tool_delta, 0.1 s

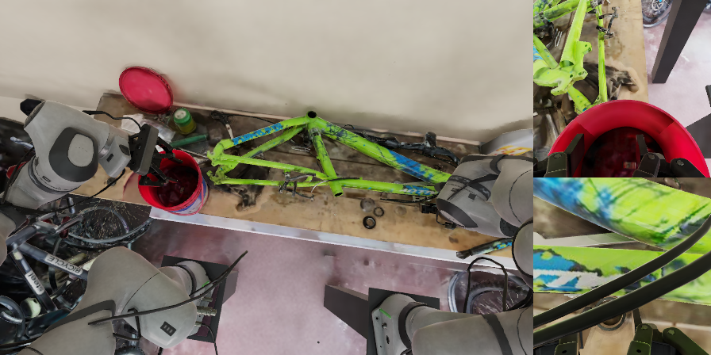R 584 990 194, 2 95 30, 100 -2 -1, 45. L -268 782 259, 56 83 -7, -15 2 -99, 57. Camera 1007, 0 96 29, 100 0 0

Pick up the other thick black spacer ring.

R503497502502501500501 L560474514499510498501
